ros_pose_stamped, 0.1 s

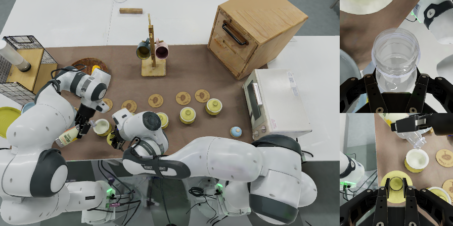R 251 233 181, 8 61 -79, 99 -13 0, 28. L 289 427 140, -68 50 -54, -73 -55 41, 62. Camera 12 -26 1025, 38 -2 -92, -4 -100 0
right_pose: {position: {x: 0.2512, y: 0.2330, z: 0.1809}, orientation: {x: -0.710, y: -0.624, z: -0.246, w: 0.214}}
right_gripper: {position: 0.0285}
left_pose: {position: {x: 0.2885, y: 0.4266, z: 0.1399}, orientation: {x: -0.737, y: 0.475, z: 0.480, w: 0.033}}
left_gripper: {position: 0.0621}

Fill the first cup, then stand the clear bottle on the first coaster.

right_gripper: {position: 0.0000}
left_pose: {position: {x: 0.2874, y: 0.4269, z: 0.1410}, orientation: {x: -0.738, y: 0.476, z: 0.478, w: 0.033}}
left_gripper: {position: 0.0225}
